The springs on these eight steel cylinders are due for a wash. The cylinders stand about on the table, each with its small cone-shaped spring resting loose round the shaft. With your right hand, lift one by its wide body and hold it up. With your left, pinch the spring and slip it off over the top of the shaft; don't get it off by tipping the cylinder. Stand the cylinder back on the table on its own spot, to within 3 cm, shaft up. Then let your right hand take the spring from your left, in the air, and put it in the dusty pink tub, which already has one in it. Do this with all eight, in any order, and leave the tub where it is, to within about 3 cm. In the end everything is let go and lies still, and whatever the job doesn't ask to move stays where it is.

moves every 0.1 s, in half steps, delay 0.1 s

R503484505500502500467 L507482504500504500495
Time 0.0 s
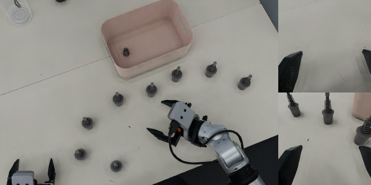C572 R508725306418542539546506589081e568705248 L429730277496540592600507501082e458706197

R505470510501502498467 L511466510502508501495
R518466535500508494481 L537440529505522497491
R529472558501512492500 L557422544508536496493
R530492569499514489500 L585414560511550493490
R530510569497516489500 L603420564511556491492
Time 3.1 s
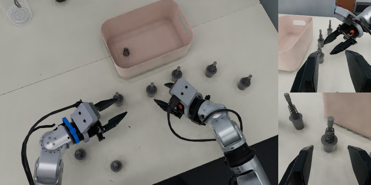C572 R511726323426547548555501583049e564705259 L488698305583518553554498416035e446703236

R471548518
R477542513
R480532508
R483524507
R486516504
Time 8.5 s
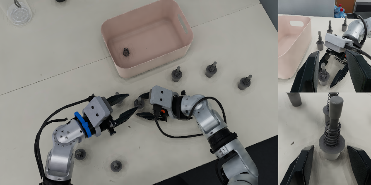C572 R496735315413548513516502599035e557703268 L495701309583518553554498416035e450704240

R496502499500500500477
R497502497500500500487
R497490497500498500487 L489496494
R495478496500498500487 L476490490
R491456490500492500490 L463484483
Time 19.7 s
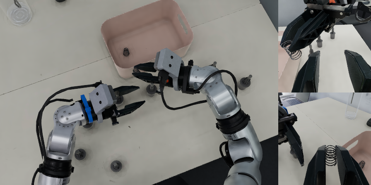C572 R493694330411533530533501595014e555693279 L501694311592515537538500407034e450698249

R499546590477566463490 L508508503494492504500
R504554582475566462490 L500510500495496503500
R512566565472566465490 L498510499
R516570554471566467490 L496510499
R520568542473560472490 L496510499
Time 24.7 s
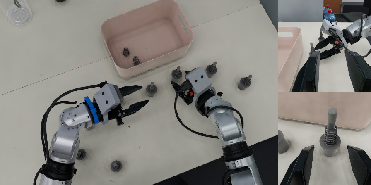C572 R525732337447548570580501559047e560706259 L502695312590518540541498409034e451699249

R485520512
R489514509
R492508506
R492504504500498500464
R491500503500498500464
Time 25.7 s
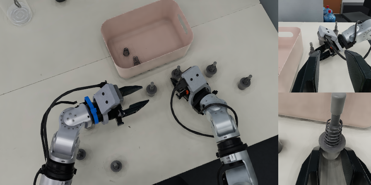C572 R524735338448550569580501560025e560706261 L502695312590518540541498409034e451699249

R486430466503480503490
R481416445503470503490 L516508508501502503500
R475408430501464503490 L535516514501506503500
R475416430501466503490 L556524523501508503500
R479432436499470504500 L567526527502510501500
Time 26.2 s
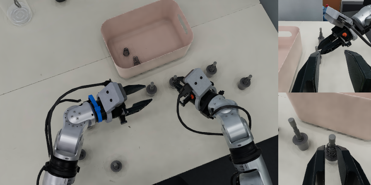C572 R521718327435548559567499575013e566703259 L507698314591518538539498408034e453699251

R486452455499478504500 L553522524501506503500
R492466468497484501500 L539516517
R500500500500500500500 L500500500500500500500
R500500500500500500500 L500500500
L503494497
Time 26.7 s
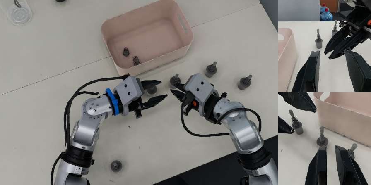C572 R519712321428547552559501581012e570701258 L513701317591519536537498407034e459698255

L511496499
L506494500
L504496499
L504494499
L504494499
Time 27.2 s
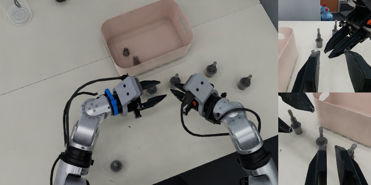C572 R519712321429547552559500581012e570701258 L513701317591519536537497407034e459698255

L504494499
L503496499
L503498499
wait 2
R513508506500498500536
R524516510500498500536
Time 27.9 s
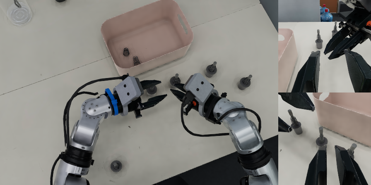C572 R520712321428547551559501581025e570700258 L513701317592518536537498407034e459698255

R544526521500496500523
R554534529500494500505
R551538530
R540538526501496498500
R518530521
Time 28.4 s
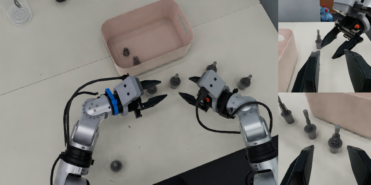C572 R529719325427548548556503583047e572699258 L513701317592518536537498407034e459698255

R503526516
R496514507
R495506503
R496498501
R496498501
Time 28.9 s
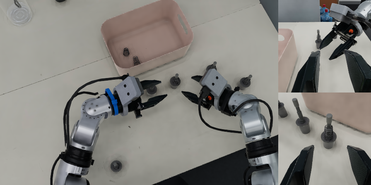C572 R531724327427549548556503583047e571699259 L513701317592518536537498407034e459698255

R495498503
R495498503
R496498501
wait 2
R490510505
R484520511
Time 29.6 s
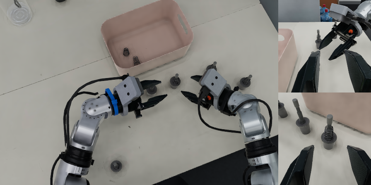C572 R529724328426548547555502584047e570700260 L513701317592518536537498407034e459698255

R475536517
R472548520
R473546518500500500500
R478542514
R486532510
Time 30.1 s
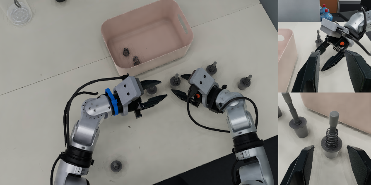C572 R523732331426547547555502584047e565702263 L514701317592518536537498407034e459698255

R489524509
R492514506
R493510502
R496506501501498498464
R495504503500498500464
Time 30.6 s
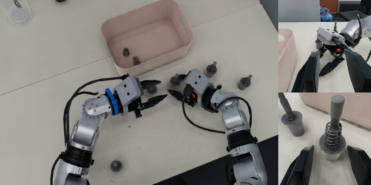C572 R522735332426548547555502584034e562703265 L514701317592518536537498407034e459698255

R495502503500498500477
R497502501500500500487
R496490499500500500487
R495478496500498500487
R492454485500492500490
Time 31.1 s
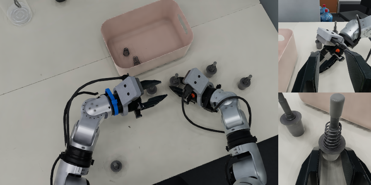C572 R521735332426549547554502584026e563702265 L514701317592518536537498407034e459698255

R493434477501486503490
R490416461501478503490
R486408449501472504490
R485414451501474503490
R486424455501476504490
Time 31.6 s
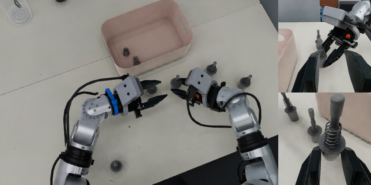C572 R520719324420549535541501591026e569698264 L514701317592518536537498407034e459698255

R490444467499482504490 L508498503501502503500
R495458477499488504490 L514498503
R497476489 L512500502
R499486496 L504504501
R502494501
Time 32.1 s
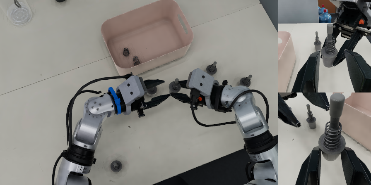C572 R519712320417548528533502594026e572696264 L515700317592518535536498407034e460697256

R502494501
R502494501
R502494501
R502496501
hold
hold
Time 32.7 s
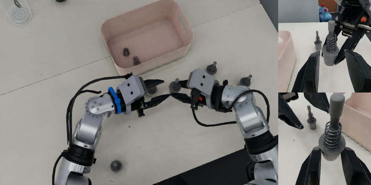C572 R519711320416547528533502594026e572695264 L515701317592519535536498407034e460697256

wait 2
L515504505503500497500
L528508511504500495500
L532510513
L525512515503500499500
L518510510
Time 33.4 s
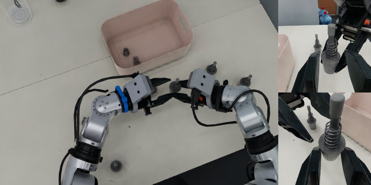C572 R519711320416547528533502594026e572695264 L521702319592516535535499406034e463697257

L513508506
L508506503500500500475
L506504502500500500475
L504502501500500500487
L502500501500500500492
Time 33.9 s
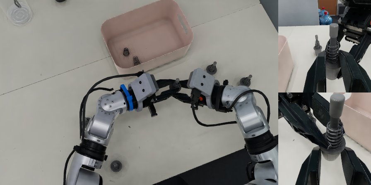C572 R519711320416547528533502594026e572695264 L522703320592516535536500407017e465697258

L501488498500500500493
L501478498500500500493
L503456499
L503442499
L501434496
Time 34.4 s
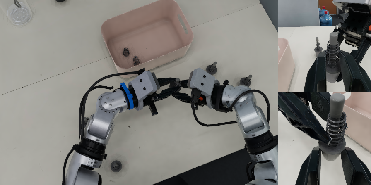C572 R519711320417547529533502594026e572695264 L523698320592517535536500407017e465695259

L501434496
L501448496
L499460497
R502510507500506500490 L484474492
R503516516501512498490 L467482487
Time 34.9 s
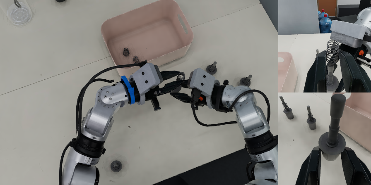C572 R519711320416547528533502594026e572696263 L523687320592516535535500406017e462693261

R506534532501524498490 L441492476499504496490
R511546542499534497490 L425502464500508494490
R514560553499544497490 L428522463501514490490
R518568561499548496490 L443536462504518487490
R516568558499546496490 L460544474503518486490
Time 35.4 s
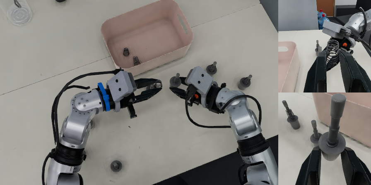C572 R521722328427548548556504583026e568700262 L509691313595513529529499404017e455695256

R515558556502542494490 L470548482503516486490
R511548542502532494490 L480538489503512491490
R508542532501524496490 L487530494502508494490
R502534520501514496490 L492514497
R498526512503508499490 L496508499
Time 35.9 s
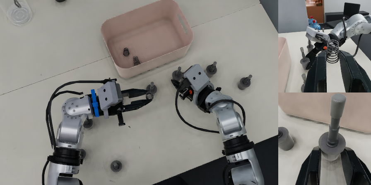C572 R524733337442550564575503566026e561705262 L505698311598506520521499402017e455697254

R496516507 L496502499
R492510506
R491504503
R491506501
R492504499501498498528
